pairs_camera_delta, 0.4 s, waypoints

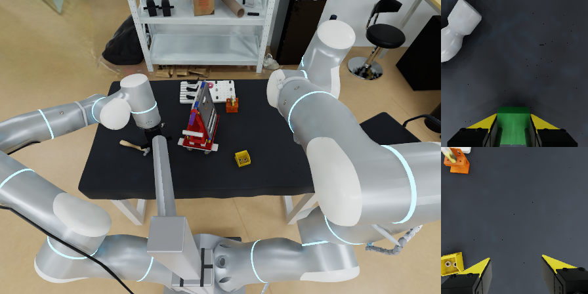R 281 -138 947, -5 39 92, 98 -14 11, 48. L -265 49 1087, 11 77 63, 92 -32 23, 30. Camera 965, 2 -55 -84

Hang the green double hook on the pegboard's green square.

R: position x=+0 y=+0 z=+0 rotation rx=+0.0 ry=+0.1 rz=+0.0 grip=+1 | L: position x=+1 y=-33 z=-51 rotation rx=+0.2 ry=+0.0 rz=-0.1 grip=-30
